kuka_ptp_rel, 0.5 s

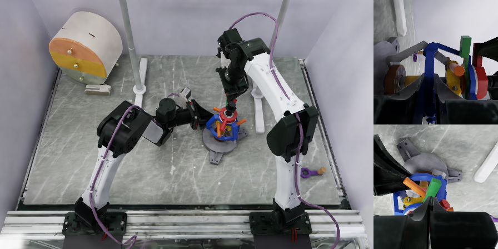R joints 23 121 126 -81 2 8, 386 -138 188, 24 7 -97, 27 -96 0, 0. L joints -34 133 62 69 40 -88, 354 -97 101, 27 -96 -1, 0 -1 100, 12. Camera -175 42 954, 51 -4 -86, -1 -100 4

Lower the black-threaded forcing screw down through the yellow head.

R: PTP_REL {A1 -1.26, A2 -4.49, A3 -7.32, A4 4.14, A5 -0.48, A6 -1.25}
L: PTP_REL {A1 0.02, A2 0.09, A3 0.00, A4 -0.03, A5 0.18, A6 -0.41}
L: GRIP(0.0)
